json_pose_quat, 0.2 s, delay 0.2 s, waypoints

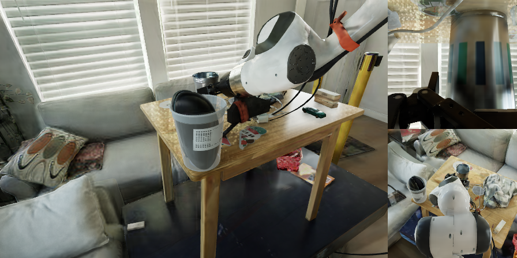R 649 145 72, 91 -16 -37, 17 99 0, 88. Camera 163 590 284, 70 -53 -48, -63 -78 -7
{"arm": {"position": [0.649, 0.145, 0.072], "rotation": [0.557, 0.071, 0.826, -0.048], "gripper": 0.088}}

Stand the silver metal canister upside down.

{"arm": {"position": [0.677, 0.142, 0.066], "rotation": [0.565, 0.070, 0.820, -0.050]}}
